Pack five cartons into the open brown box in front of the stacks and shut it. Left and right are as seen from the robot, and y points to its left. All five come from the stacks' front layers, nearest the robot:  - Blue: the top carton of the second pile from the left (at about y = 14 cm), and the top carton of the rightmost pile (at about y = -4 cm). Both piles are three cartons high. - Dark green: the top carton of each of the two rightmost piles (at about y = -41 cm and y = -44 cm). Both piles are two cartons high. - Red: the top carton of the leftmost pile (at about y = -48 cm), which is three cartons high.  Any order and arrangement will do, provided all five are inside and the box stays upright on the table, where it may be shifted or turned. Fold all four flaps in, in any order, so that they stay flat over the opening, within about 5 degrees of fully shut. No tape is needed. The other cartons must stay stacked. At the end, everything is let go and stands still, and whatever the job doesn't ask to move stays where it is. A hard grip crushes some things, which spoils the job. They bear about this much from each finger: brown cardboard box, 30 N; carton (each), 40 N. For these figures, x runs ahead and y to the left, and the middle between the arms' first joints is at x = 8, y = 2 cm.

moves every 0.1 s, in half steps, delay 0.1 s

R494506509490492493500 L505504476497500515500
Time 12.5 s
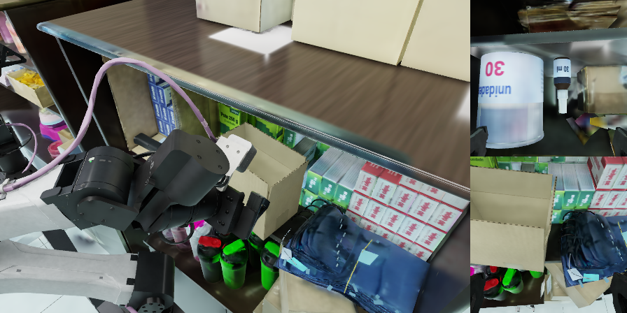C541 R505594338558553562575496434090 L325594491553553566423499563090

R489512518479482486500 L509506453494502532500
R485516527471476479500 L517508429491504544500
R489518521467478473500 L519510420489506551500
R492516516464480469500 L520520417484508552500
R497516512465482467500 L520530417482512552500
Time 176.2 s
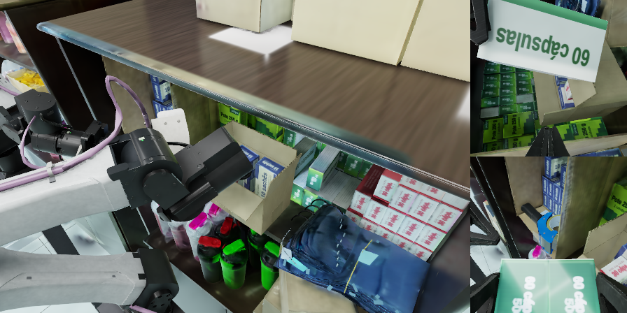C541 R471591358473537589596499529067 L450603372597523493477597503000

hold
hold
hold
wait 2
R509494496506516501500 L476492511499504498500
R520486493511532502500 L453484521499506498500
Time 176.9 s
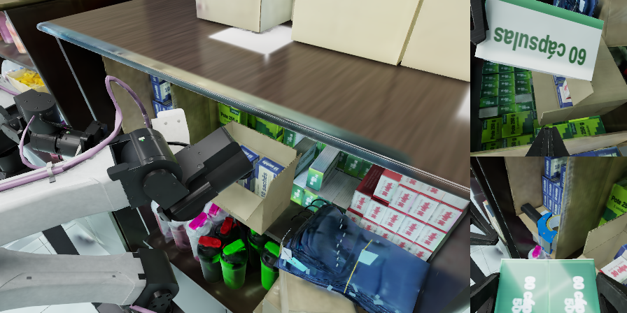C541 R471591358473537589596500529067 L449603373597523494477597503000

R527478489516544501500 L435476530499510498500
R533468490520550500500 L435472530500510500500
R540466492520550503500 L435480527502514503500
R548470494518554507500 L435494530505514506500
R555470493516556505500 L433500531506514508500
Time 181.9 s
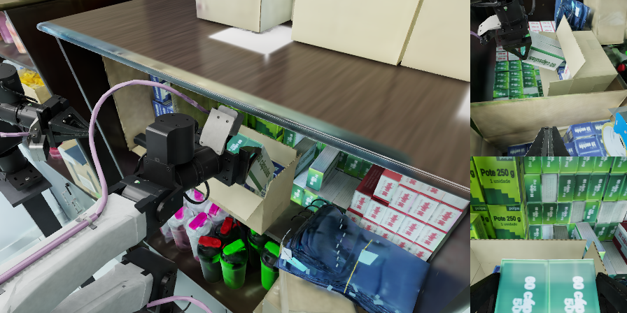C541 R506592369564521574576499435067 L426595383596523483477597505000

hold
hold
R498504501
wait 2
R498518504493498508500
R499532508487498513500
R501538512482498516500
R503542513481498517500
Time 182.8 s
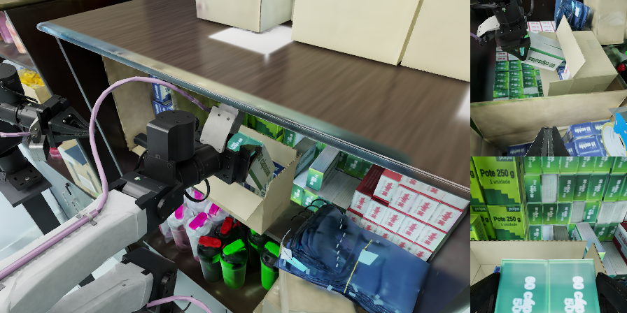C541 R506592370564523574576498435067 L426595383596523483477597505000

R503542513482498519500
R505542514482498519500
R508544514481498522500
R511548514478498524500
R512550516477498525500
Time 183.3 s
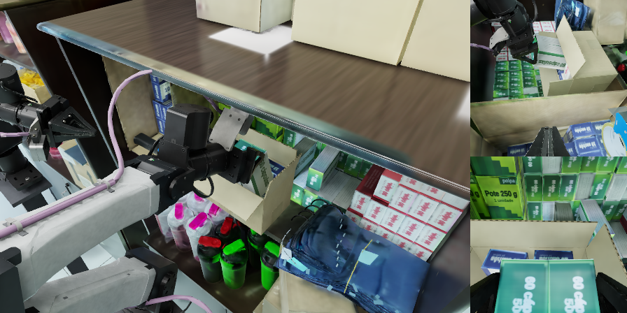C541 R509600374560539569576497435067 L426595383596523483477597505000

R512552516477498525500
R508556514477498525500
R507558512477498525500
R506562511478498524500
R506564511480500523500
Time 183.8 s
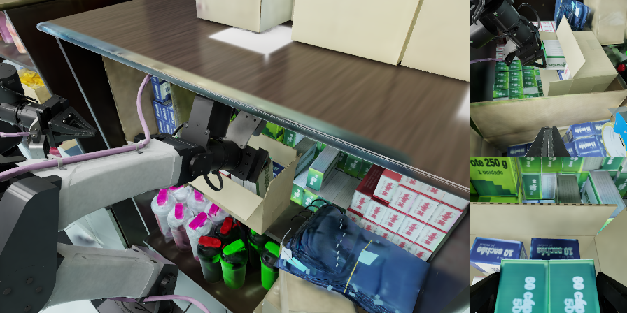C541 R513608378554556562576498436067 L426595383596523483477597505000

R505562506485500519500
R502556503488500517500
R501546502493500513500
R500528503496500508500
R498524501498500507500
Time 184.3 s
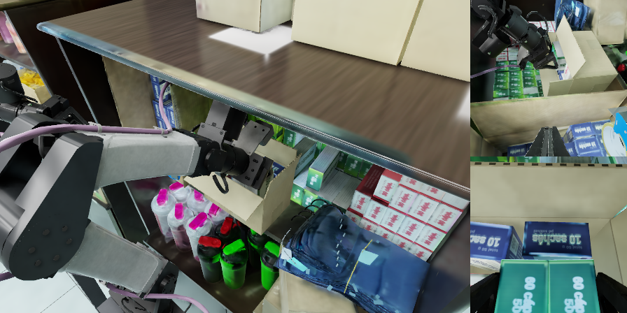C541 R514618379549567556576498436067 L426595383596523483477597505000

R496522498499500506500
R495526496498500507500
R492532493496500508500
R492538489494500509500
R490542487493500508500
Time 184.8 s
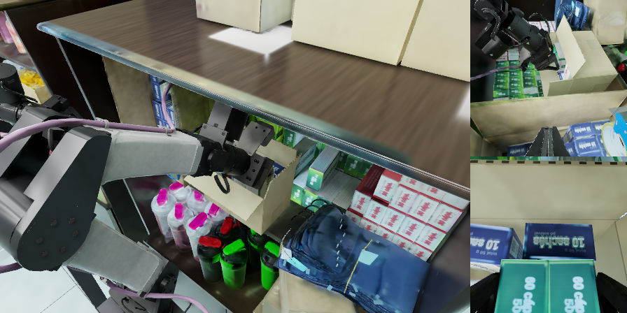C541 R515619380549567556577499436067 L426595383596523483477597505000

R490538487493502508500
R489538486493502508500
R489534486493500508500
R489532486495500506500
R486534485493500508500
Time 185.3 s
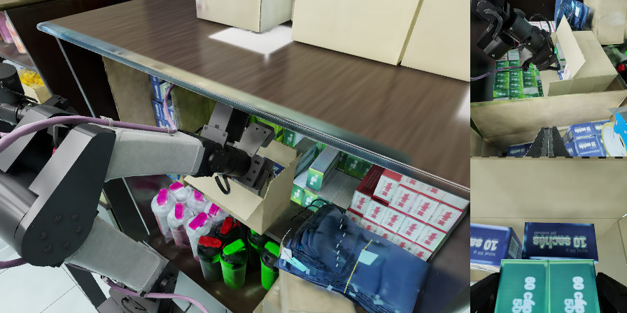C541 R515620381548567556576499436067 L426595383596523483477597505000

R486534485493500508500
R489528488495500506500
R494518492496500505500
R496510495
R498506497
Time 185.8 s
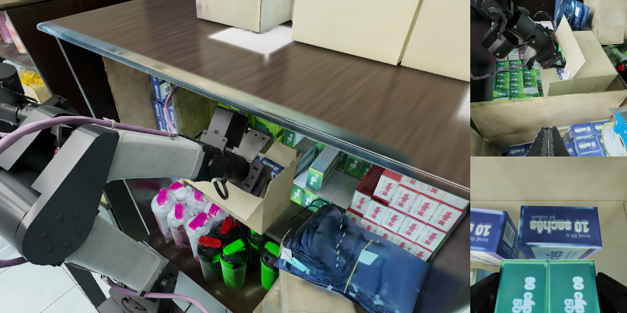C541 R514623379547569555576499435067 L426595383596523483477597505000

R498504497
R498504497
R496504498
R498504497
R498504497
R498504497
R496504498
R496504498
R496504498
R496504498498500501514
R497504500498500501513
R499502498498500501508
hold
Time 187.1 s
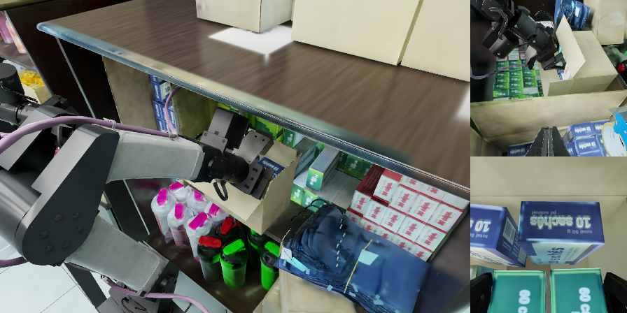C541 R513624379546570555576500435079 L426595383596523483477597505000

hold
R503496500
R496480491
R487464483
R476446468504500495500
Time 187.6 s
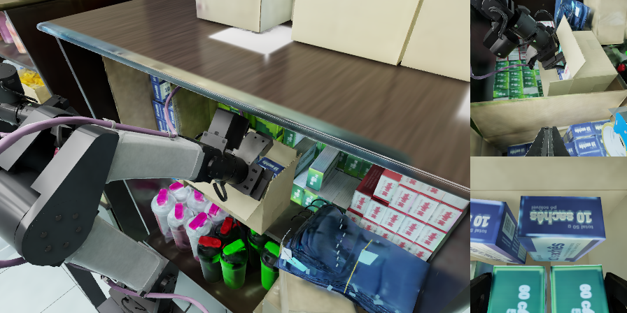C541 R513624378545571554576500435079 L426595383596523483477597505000

R470436460508500491500
R460442448512500489500
R453460435512502486500
R462488441506504491500
R474492442504504492500
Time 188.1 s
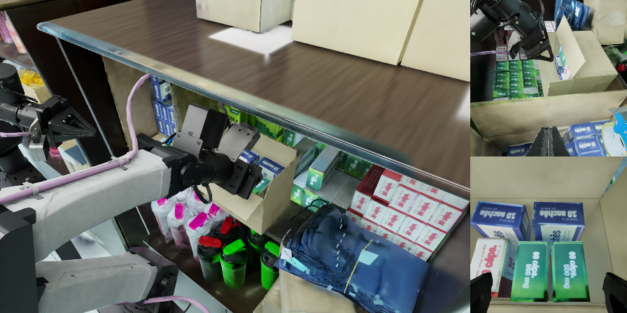C541 R505612370549561562577501437079 L426595383596523483477597505000

R487492447504504492500
R487492447503504490500
R492492460501502492500
R508500471496502495511
R521506479493502498511
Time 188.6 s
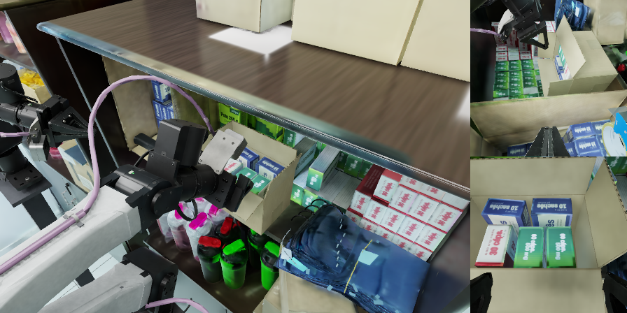C541 R502608361553554565577502436082 L426595383596523483477597505000

R524508482493500500506
R516504491494494499500
R512500496496492498500
R510494497498492497500
R512492499499492496500
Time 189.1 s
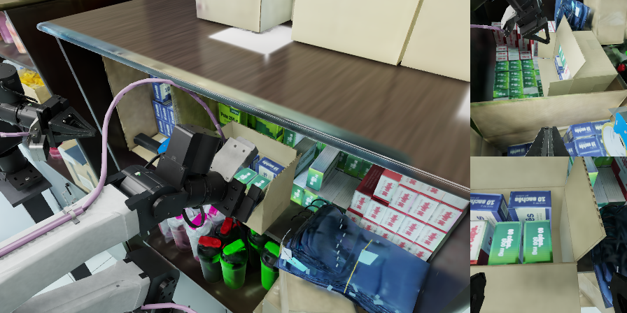C541 R506610357555557561574501433089 L426595383596523483477597505000

R512488499499492496500
R507488502501492494500
R504486505501492494500
R500484507502494493500
R502484506502496493500
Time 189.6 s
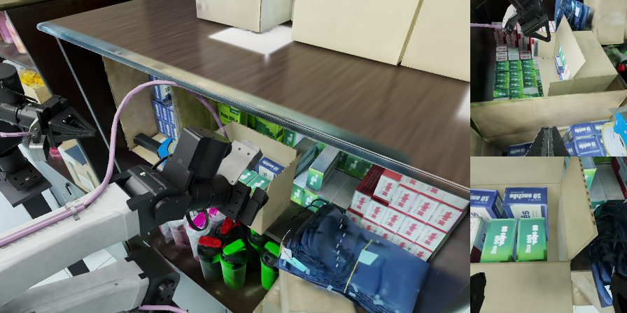C541 R507611356553558561575501434089 L426595383596523483477597505000

R504484505502496493500
R505484504502498493500
R504484505504498495500
R504484505
R504484505
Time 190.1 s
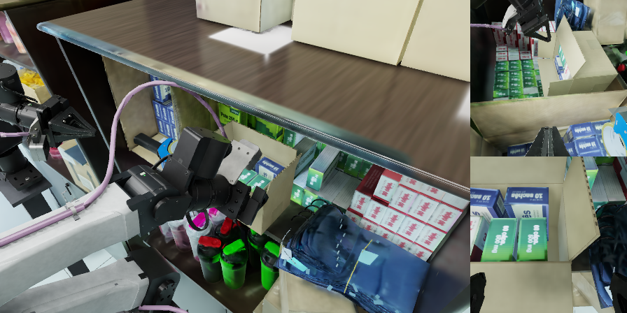C541 R507611356553558562576500435089 L426595383596523483477597505000

R505486504
R504488502
R501492502
hold
hold
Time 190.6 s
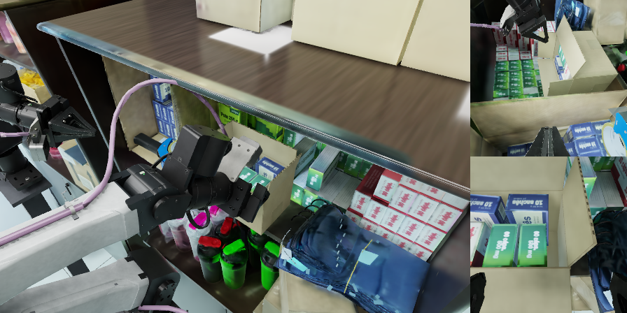C541 R508609357554556563576500435089 L426595383596523483477597505000

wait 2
R517506522
R534510542
R542512561
R541508570
R507492568505502494500
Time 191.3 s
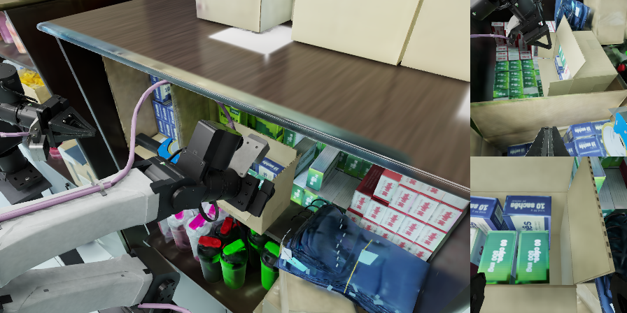C541 R511613363551561561577500436089 L426595383596523483477597505000

R478480564510504493500
R461498555508506494500
R463526543506512498500
R478552527503514500500
R488572511501516502500
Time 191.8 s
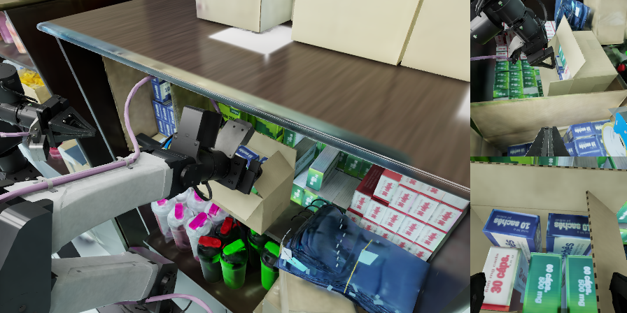C541 R504613377549557565580499441089 L426595383596523483477597505000

R499560496500514500500
R504536492500512500500
R489486478502510499500
R468458464500508500500
R442452461498508501500
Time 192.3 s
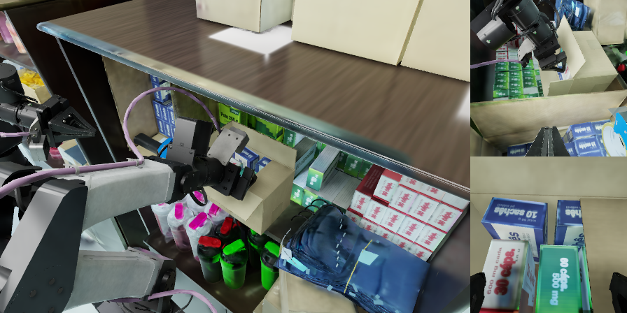C541 R502618378552556565579499438089 L426595383596523483477597505000

R433460465494510502500
R429490466486512505500
R461518462481516505500
R479524486484520502500
R487524515489520498500
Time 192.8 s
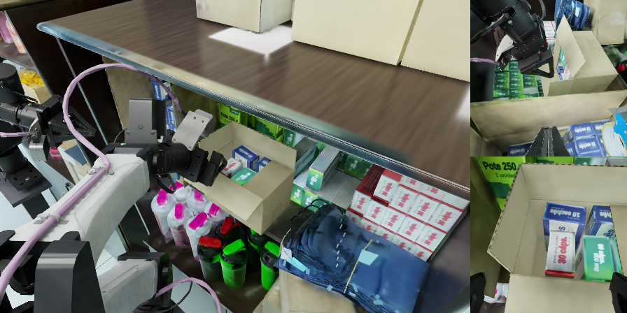C541 R486607377548555569581502442089 L426595383596523483477597505000

R478518537493516498500
R510516546496512498500
R550508545500514497500
R577494525506512498500
R576498505503504498500
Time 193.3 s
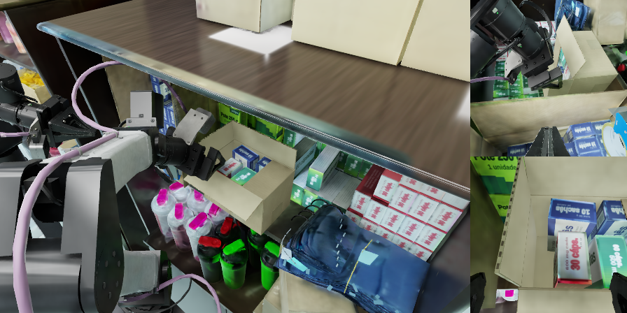C541 R487611384553558562577499436089 L426595383596523483477597505000

R559514482
R542530473498494497500
R527544469496492498500
R518544474493492498500
R510542480493494498500
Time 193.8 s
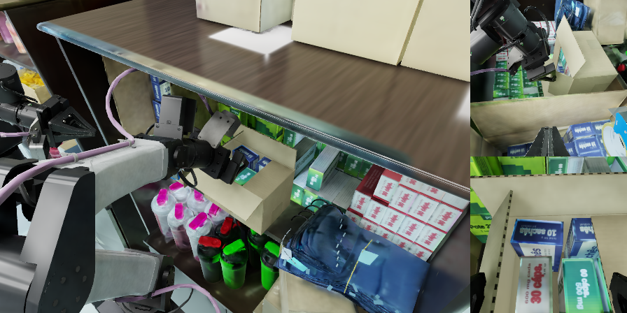C541 R499612382555556562575501434089 L426595383596523483477597505000

R505542484494494499500
R503542485494496499500
R502542483493498500500
R502540483493498500500
R502542483493500500500
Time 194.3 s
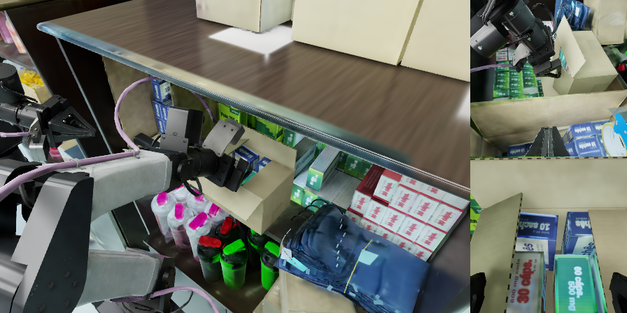C541 R501615381553555564576501436089 L426595383596523483477597505000

R504546482493500500500
R502542483492500499500
R501538484490500500500
R501532484490500500500
R501532484491502502500
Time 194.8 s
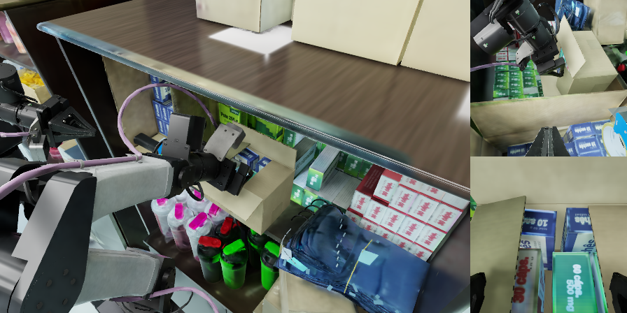C541 R501617381553554565577501436089 L426595383596523483477597505000

R501532484491502502500
R501532484491502502500
R499528486491502502500
R500518490493500500500
R500512493
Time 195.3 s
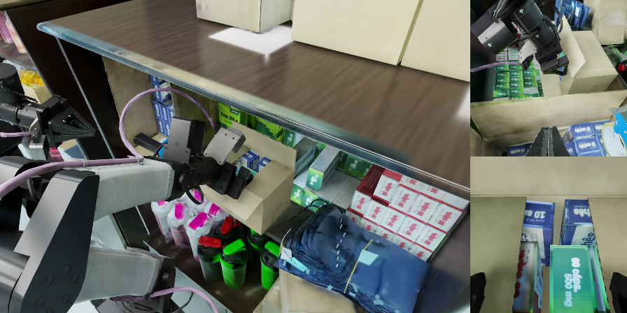C541 R501619380553556564577500436089 L426595383596523483477597505000

R500512493
R500512493
R500512493
R500512493
R500510493
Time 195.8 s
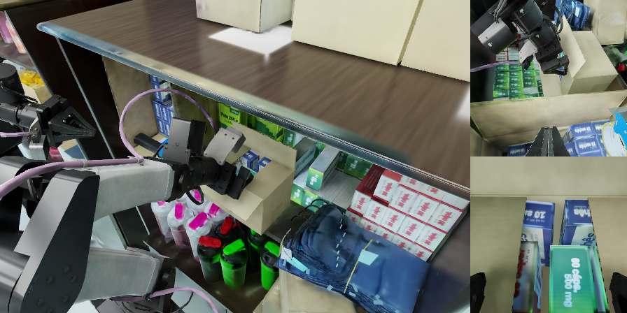C541 R501619380553555564577500436089 L426595383596523483477597505000

R500510493
R500510493
R500510493
R500510493
R500510493
R500474493
R501438494
R511430494500494500500
R520430503509488496500
R527428512518480494500
R524422525524474492500
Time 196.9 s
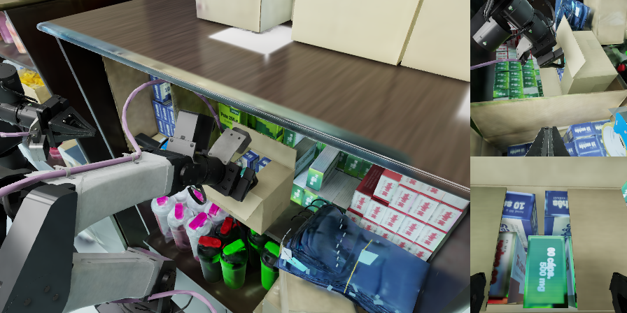C541 R504618374552563558576496435089 L426595383596523483477597505000

R525418533530468490500
R525416539535464486500
R527414542537462482500
R528412547537462479500
R528418544537460479500
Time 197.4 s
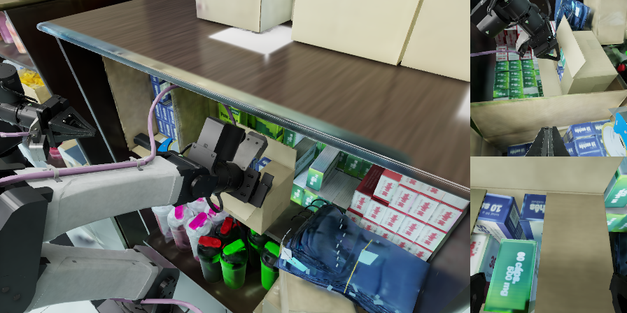C541 R511618371545562564582501442089 L426595383596523483477597505000

R530422543534460479500
R533420540536460478500
R532416541535458476500
R546410540538452471500
R562402541541446468500
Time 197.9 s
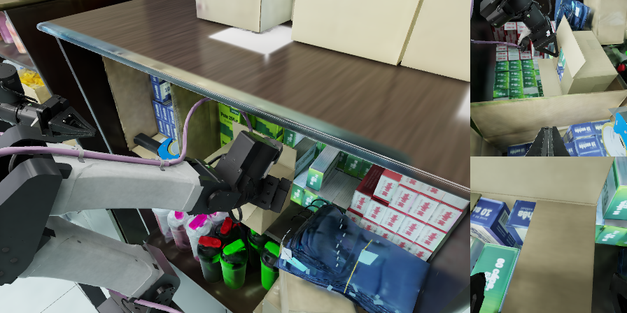C541 R517619370533559574588508454089 L426595383596523483477597505000

R550402542539454465500
R533406560533460465500
R520412573529466465500
R520418565527474469500
R523426563524482472500
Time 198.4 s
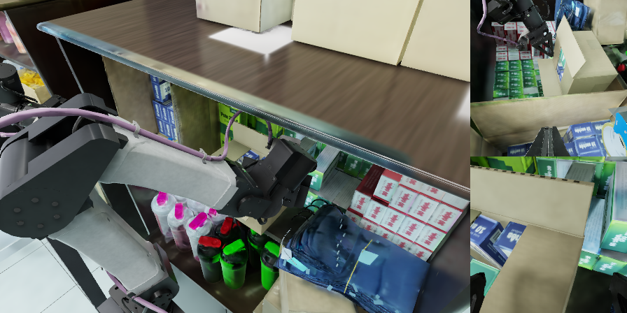C541 R524617373522550584595510470089 L426595383596523483477597505000

R518428559522486473500
R520430563521488474500
R522428551519492475500
R525428546519496475500
R525430546519496478500
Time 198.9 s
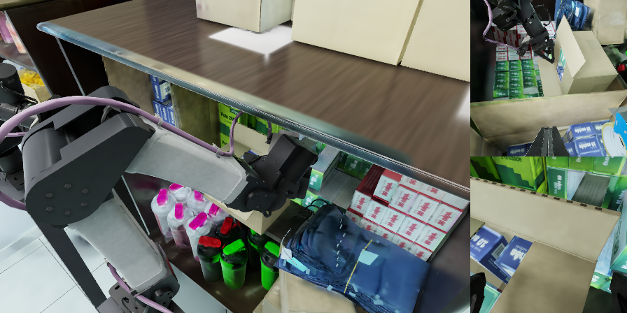C541 R525617378518548586596508475089 L426595383596523483477597505000

R526432548519496478500
R525434549517496479500
R525434549517498479500
R524432545519498478500
R525432539520498480500
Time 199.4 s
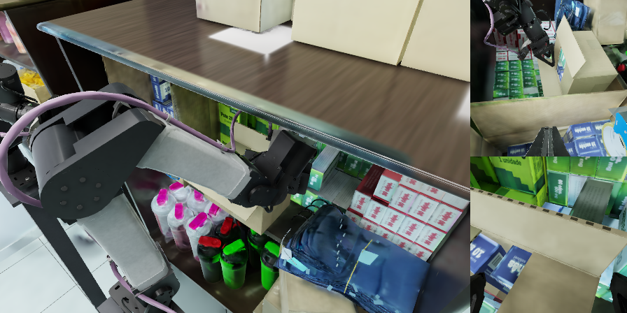C541 R525617382518548586597507475089 L426595383596523483477597505000

R523432533520498480500
R520432533518496481500
R519432531518496481500
R519432531518496481500
R516440528517496482500
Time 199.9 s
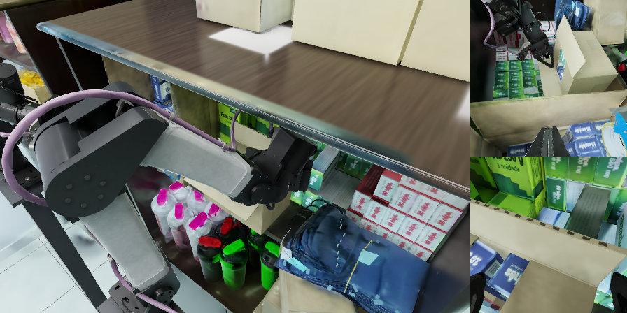C541 R527615383520546587597506475089 L426595383596523483477597505000

R510456520513498487500
R504472512508498491500
R501484504505498496500
R500490503
R498494501
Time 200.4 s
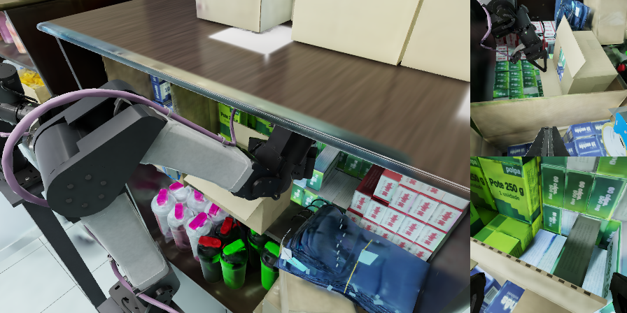C541 R528609386522540589597501476089 L426595383596523483477597505000

hold
hold
hold
R486498505
R473496511
R460498498
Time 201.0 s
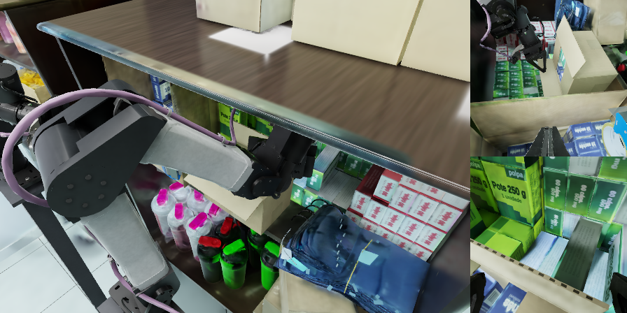C541 R527608387520539590597501478089 L426595383596523483477597505000

R455504477494504499500
R452526456485506504500
R446540456480504507500
R456546466479502509500
R463562471476508511500
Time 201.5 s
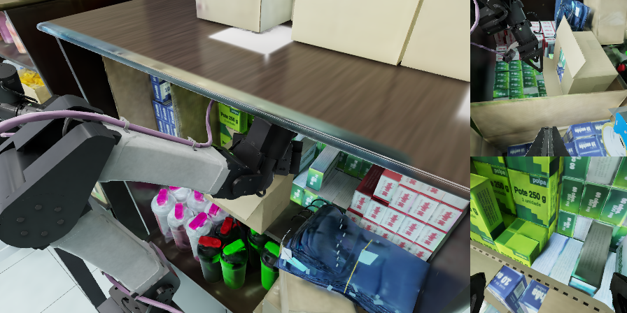C541 R519605384521539590597499477089 L426595383596523483477597505000

R471570475473512511500
R471576475471514512500
R478572474473514511500
R486568478476516511500
R490560480478518511500
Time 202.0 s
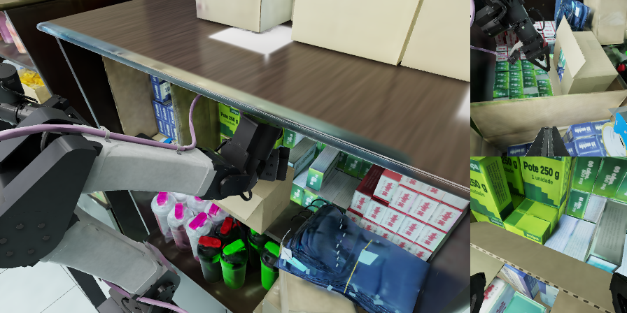C541 R514610383523547585597499475089 L426595383596523483477597505000

R492556483480518510500
R492554483480518510500
R495554484482518509500
R492556483482518509500
R495554481483516508500
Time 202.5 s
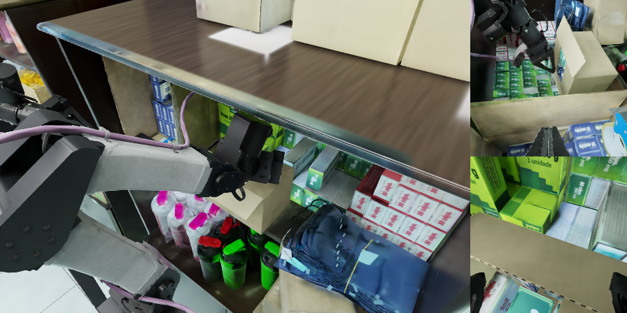C541 R513614384527552581595499469089 L426595383596523483477597505000

R498548481485512507500
R501542482488510507500
R499538483488508507500
R499538483488506507500
R498538484489506506500
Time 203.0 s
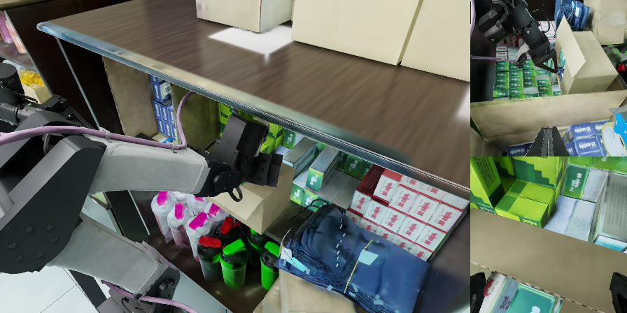C541 R513616383529554579594499465089 L426595383596523483477597505000

R496534485489504506500
R496526488492502503500
R498512494
R498510494
R498510494
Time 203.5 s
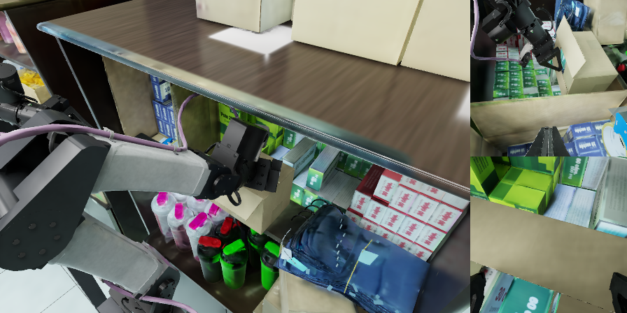C541 R512619382530557576593500464089 L426595383596523483477597505000

R496510495
R496510495
R496510495
R496510495
R496508495
R496508495
R496508495
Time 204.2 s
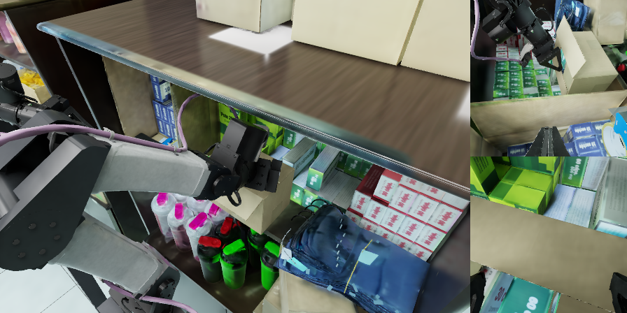C541 R512619382530557577593499464089 L426595383596523483477597505000

R498508497
R498508497
R498508497
R498506497
R499504498
R499506498
R499504498
R499504498
R499504498
R499504498
R499504498
R499504498
R499504498
R499504498
R491468492505502496500
R482434483510502490500
R468426474503496475500
R460422478501490459500
R462424486499486446500
R467430487494484439500
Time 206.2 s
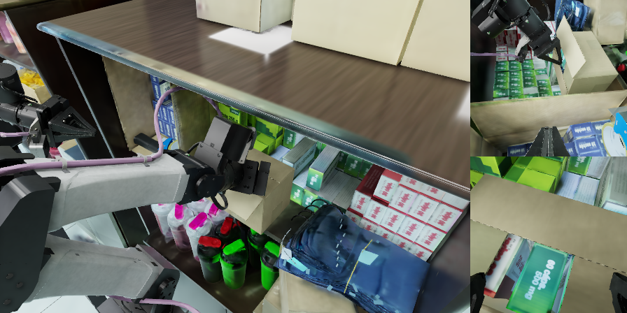C541 R505616375531561573594493467089 L426595383596523483477597505000

R472434486492486436500
R477432487493486435500
R477432487493486435500
R479430486494488436500
R479430486496490435500
